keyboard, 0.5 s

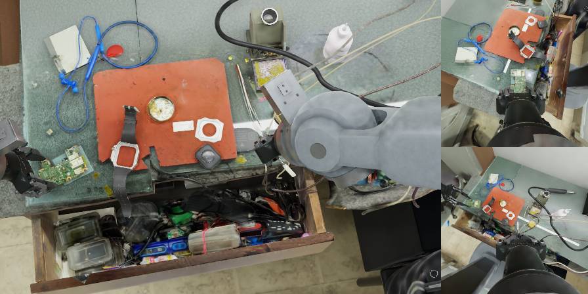R 76 951 280, -17 95 26, 83 0 56, 5. L -320 1121 270, 27 95 14, 47 0 -88, 57. Camera 1132, 0 96 27, 100 0 0

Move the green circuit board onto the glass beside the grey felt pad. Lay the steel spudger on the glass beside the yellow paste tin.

R> d70 f12 w25 e36 x5 L> x8
